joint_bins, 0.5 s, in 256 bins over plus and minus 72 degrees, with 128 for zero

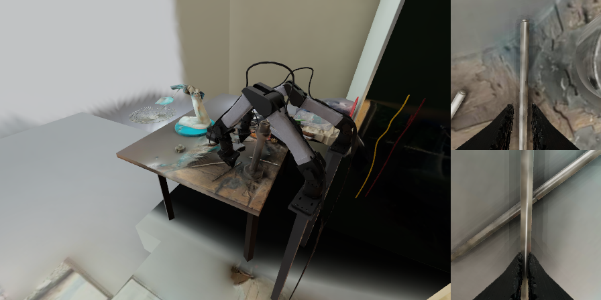R joints 16 158 128 -51 -7 -29, 517 -60 24, 11 15 -98, 72 -70 -3, 7. L joints -1 137 86 -41 15 94, 408 181 30, -3 -26 -97, -100 8 1, 20. Camera -78 815 645, 53 -64 -55, -77 -64 0

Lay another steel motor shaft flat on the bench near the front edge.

131 97 91 135 132 143 0 126 120 132 117 116 126 58
